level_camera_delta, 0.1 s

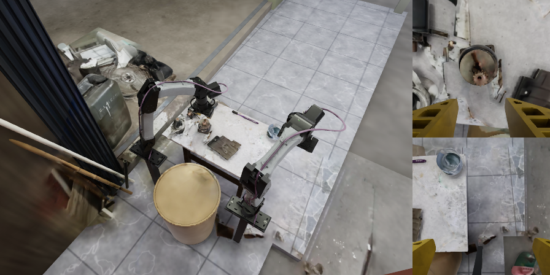R 383 851 607, 25 88 39, 84 1 -55, 94. L -11 1027 905, 8 98 16, 91 -1 -42, 45. Camera 1172, 0 81 59, 100 0 0

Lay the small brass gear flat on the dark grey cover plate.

L497518501501496502499
